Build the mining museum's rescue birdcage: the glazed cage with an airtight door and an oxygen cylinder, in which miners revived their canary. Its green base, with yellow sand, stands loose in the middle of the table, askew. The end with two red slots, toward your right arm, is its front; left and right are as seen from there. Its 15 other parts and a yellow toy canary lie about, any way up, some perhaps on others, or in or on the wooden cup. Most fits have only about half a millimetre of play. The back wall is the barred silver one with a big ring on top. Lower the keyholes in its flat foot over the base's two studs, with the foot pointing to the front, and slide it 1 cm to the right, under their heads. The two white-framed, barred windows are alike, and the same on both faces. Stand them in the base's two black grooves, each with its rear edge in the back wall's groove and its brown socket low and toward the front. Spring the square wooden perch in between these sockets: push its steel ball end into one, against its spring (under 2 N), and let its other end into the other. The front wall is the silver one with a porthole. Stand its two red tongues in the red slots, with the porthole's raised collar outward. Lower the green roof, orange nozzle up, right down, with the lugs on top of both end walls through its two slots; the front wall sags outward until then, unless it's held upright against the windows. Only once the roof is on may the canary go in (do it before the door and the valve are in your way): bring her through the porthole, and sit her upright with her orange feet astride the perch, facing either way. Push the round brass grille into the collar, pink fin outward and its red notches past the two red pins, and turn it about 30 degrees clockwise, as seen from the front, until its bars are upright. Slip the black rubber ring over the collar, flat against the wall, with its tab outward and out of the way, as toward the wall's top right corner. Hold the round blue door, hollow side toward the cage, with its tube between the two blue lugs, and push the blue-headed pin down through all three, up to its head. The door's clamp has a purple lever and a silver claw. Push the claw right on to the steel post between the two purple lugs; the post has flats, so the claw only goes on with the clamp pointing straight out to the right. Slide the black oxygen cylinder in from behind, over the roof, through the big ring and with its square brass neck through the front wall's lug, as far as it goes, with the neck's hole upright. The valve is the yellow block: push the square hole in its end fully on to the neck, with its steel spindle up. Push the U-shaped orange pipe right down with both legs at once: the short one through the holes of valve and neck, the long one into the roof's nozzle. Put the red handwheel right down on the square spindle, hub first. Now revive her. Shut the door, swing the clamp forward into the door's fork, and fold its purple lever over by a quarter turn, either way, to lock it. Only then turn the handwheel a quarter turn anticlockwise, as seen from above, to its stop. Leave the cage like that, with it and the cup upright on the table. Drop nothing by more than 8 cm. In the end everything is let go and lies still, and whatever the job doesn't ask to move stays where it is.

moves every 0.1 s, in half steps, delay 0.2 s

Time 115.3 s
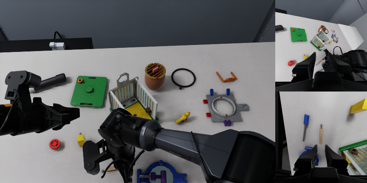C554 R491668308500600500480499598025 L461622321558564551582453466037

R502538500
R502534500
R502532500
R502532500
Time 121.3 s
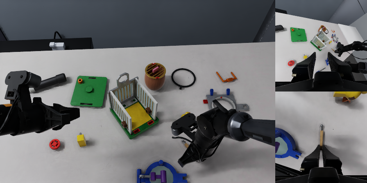C554 R546678314500600500583500555007 L461622321558564551582453466037

hold
hold
R502502500500502500514
R502502500500502500510
R502502500500500500506
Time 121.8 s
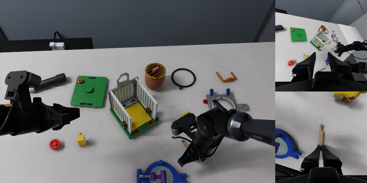C554 R546678314500600500584500555008 L461622321558564551582453466037

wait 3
R498482500
R498464500
R489438513
R480414530
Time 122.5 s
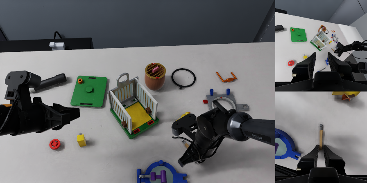C554 R547678314500600500584500554017 L461622321558564551582453466037

R482432527
R491460513
R498482500
R500488500
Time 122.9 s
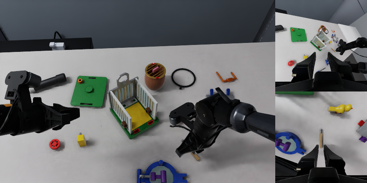C554 R544669318499600500584501554017 L461622321558564551582453466037

R498488502
R498488502
R498488502
R498492502
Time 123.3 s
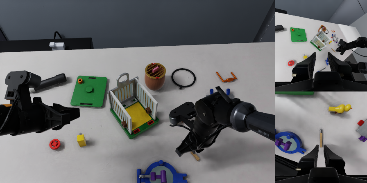C554 R544668317500600500584501554017 L461622321558564551582453466037

R500496500
hold
hold
hold
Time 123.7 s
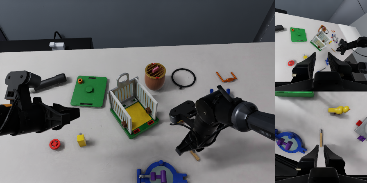C554 R544667318499600500584501554017 L461622321558564551582453466037

hold
R500518500502498498509
R500532502502498498509
R502534500502498498505
R502538500
R502538500
R500536500
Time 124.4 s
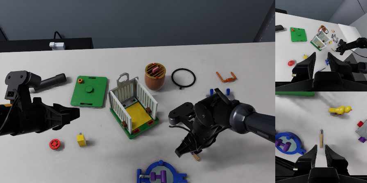C554 R544669318500600502584499555025 L461622321558564551582453466037

R502534500
R502532498
R502526498
R502526498
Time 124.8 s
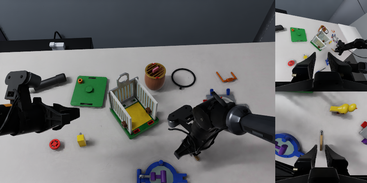C554 R544673318500600502584499555025 L461622321558564551582453466037

R502528498
R502526496
R502520496
R502516496
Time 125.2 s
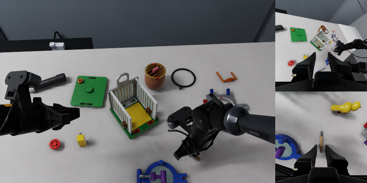C554 R543675318500600502584499555025 L461622321558564551582453466037

R502514496
R502514496
R502514496
R502510496
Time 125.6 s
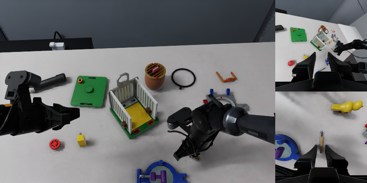C554 R543676318500600502584499555025 L461622321558564551582453466037

R502506498
hold
hold
hold
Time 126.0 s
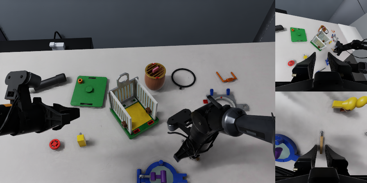C554 R544677318500600501584499555025 L461622321558564551582453466037

hold
R500500500500500500474
R500500500500500500474
R500500500500500500489
R500500500500500500494
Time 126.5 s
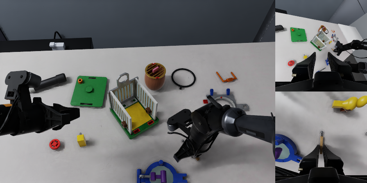C554 R544678318500600501584499555009 L461622321558564551582453466037

R500500500500500500494
R500500500500500500494
R500490500
R502482500
R491466493498502502494
R479450486
R473464484
R471486484
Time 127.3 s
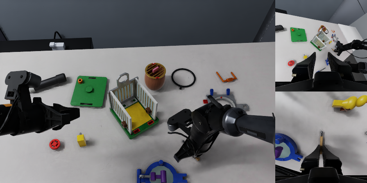C554 R544677317501600501584499555007 L461622321558564551582453466037

R475502488502504502494
R483502493
R490508495
R496512498
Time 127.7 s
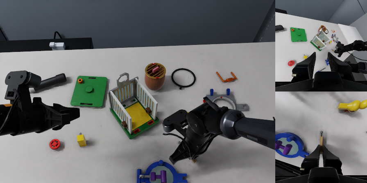C554 R540674314500600501584499555007 L461622321558564551582453466037

R496516500
R496514500
R496512500
R498512500
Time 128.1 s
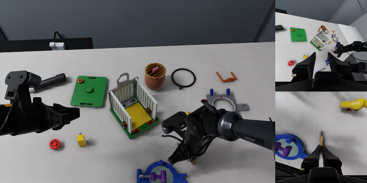C554 R539676314500600501584499554007 L461622321558564551582453466037

R498508498
R498504498
hold
hold
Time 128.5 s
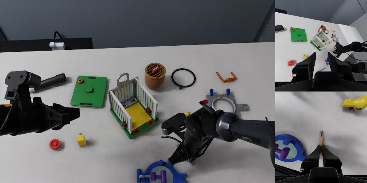C554 R539678314500600501584499554007 L461622321558564551582453466037

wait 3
R498500500500500502514
R498500500500500502510
R498500500500500500506
hold
hold
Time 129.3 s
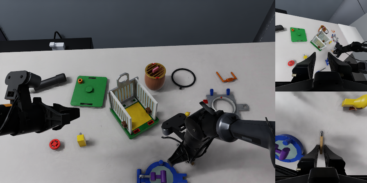C554 R539678314500600501584499553017 L461622321558564551582453466037

hold
R502480502
R504460502
R490436525
R474418548
R479438542
R492464521
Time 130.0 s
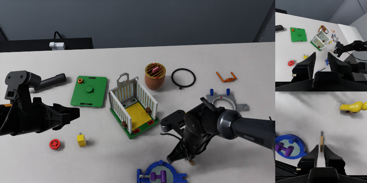C554 R538673316500600501584500554017 L461622321558564551582453466037

R506488504
R508494501
R506494502
R506494502
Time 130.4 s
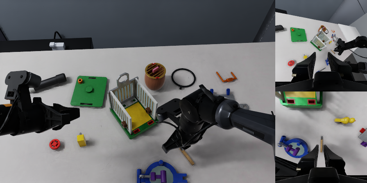C554 R535667320499600502584500554017 L461622321558564551582453466037

R504494504
R502494504
R502496502
hold
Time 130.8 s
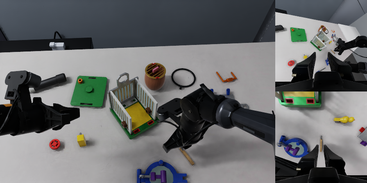C554 R536667320500600501585500553017 L461622321558564551582453466037

hold
R500510502500500500509
R500522502498498498509
R500534502498498498505
R500542500
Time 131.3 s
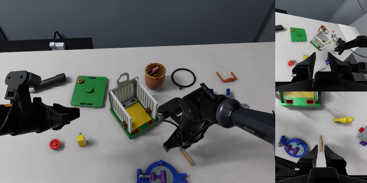C554 R536667320500600501585500553021 L461622321558564551582453466037

R498542502
R498534500
R498530498
R500528496
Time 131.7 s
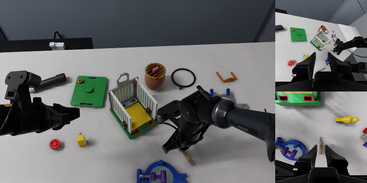C554 R536671320500600500585500553025 L461622321558564551582453466037

R500530496
R498530496
R498528496
R498526496
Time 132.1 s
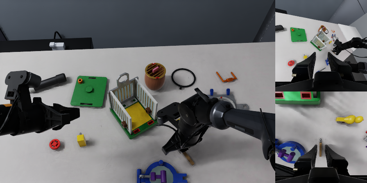C554 R536674320500600500585500553025 L461622321558564551582453466037

R498520496
R498516496
R498514496
R498512494
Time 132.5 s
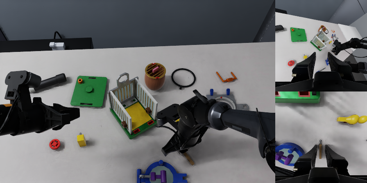C554 R536676321500600500585500553025 L461622321558564551582453466037

R498512494
R498510496
R500506498
hold
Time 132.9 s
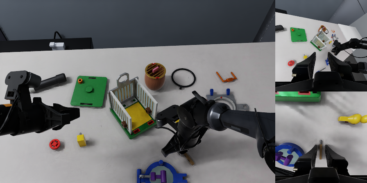C554 R536677320501600500585500553025 L461622321558564551582453466037

hold
hold
R500500500500500500475 L520512498508502505489
R500500500500500500475 L541524495517504509489
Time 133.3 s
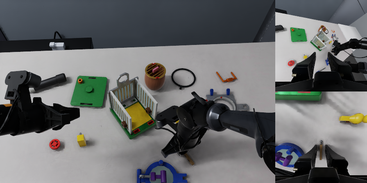C554 R536678320501600500585499553025 L461622321558564551582453466037

R500492500498500500489 L561536495525506514494
R500484500498500500494 L569540495531508518500
R500480500498500500494 L560534499529506516500
R499456510504504502494 L562532499531506516500
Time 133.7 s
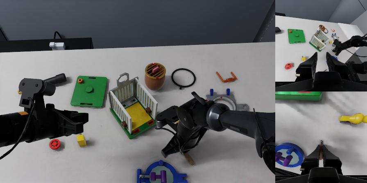C554 R536678320501600500584499553007 L468626320556562555583461460027

R499434518507506507494 L566536499533506517500
R498430522509506507494 L558534499527504516500
R499422532513510511494 L542532501521502514500
R501418538517514515494 L534524503515502511500
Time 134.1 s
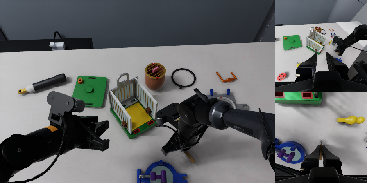C554 R535673321500600501585500553007 L479632319553557563584476450027

R502410544519516518494 L532524503515502511500
R501430532515514513494 L522520502511502507500
R502428530513516515494 L530524498513504509500
R504420530515520519494 L540530497517504511500
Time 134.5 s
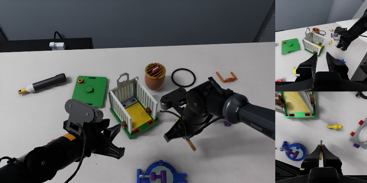C554 R536662327494599510587500549007 L485635319551554567584486448027

R505414535516522521494 L546534498521506514500
R505416533514528523494 L556538496527508516500
R506422531510530525494 L567540495531508518500
R506432525506528525494 L565536495529508516500
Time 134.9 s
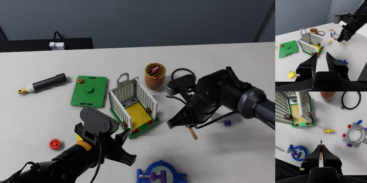C554 R537652332488598518590503543007 L492639319550551571583495445027

R502446520502530524494 L565534495531508516500
R501458516500532526494 L568536497533508517500
R499466514498530524494 L564530497531506516500
R497476512494530524494 L570526498533506515500
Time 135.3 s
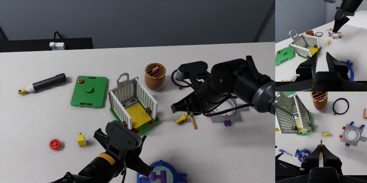C554 R538644336481595523595512530007 L502647317548545575580511442027

R495484512490530523494 L574526498533508515500
R495490512490528521494 L568524497531506514500
R493506507484530523494 L564524497529506514500
R492520505478534524494 L562524497529506512500
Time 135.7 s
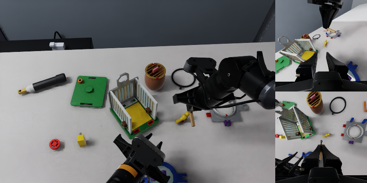C554 R538643338474594524596523515007 L514653317548537580576529441027

R490532503474536524494 L542514497519504508500
R490540499472538524494 L522504498512502503500
R490544495470538524494 L510496499506502500500
R491546493468538524494 L508496501
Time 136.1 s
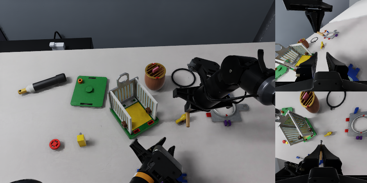C554 R537647338468593518594533496007 L522657316548530582571541443027

R489542493470536522494 L508498501
R491536493472534520494 L506498500
R492526495479528516494 L504498498
R492520495481526515494 L504498498
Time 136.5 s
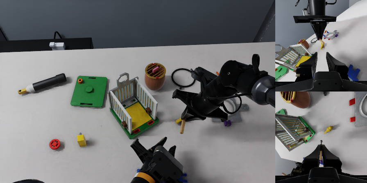C554 R535655336461592508588540473007 L522657316548529583571541444027

R493514493483522513494 L504498498
R494512494485522513494
R494510496485520511494
R496506498489518509494
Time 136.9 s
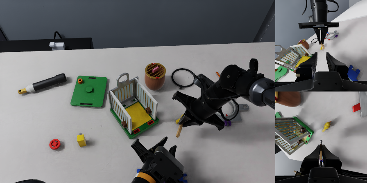C554 R534660334456590503582541460007 L522657316548529583571542444027

R496504496487518511494
R497504492487520513494
R496502494487518511494
R496500498491514507494
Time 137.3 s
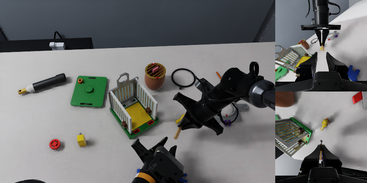C554 R534661333454589501578541452007 L523657316548529583571542444027

R498496502496510506494
R498496504498508504494
R498496504498506504494
R500494504498506504494
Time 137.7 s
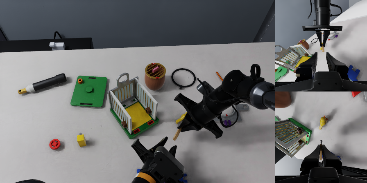C554 R533662332451587500574541446007 L523657316548529583571542444027

R500496502498504504494
R500496504
hold
hold
